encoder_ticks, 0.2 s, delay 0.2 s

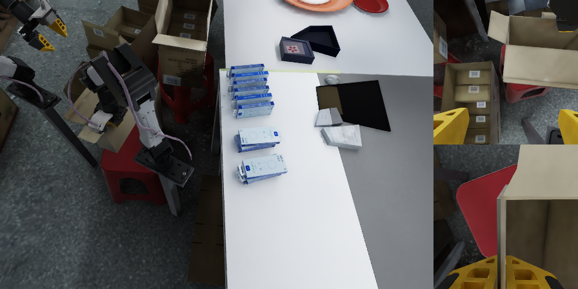R joints 74 95 50 -47 -8 -114, 44 -60 24, -15 2 -99, -14 99 4, 2. L joints -12 52 60 -79 35 59, 138 184 234, 14 -62 -77, -97 -23 0, 69. Camera -275 -604 865, 46 17 -87, 47 -88 7
2893,3125,2616,1515,1954,751,2,1909,2640,2732,1146,2450,2717,69

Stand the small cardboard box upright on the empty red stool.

2898,3145,2612,1518,1955,737,1,1909,2640,2732,1146,2450,2717,69
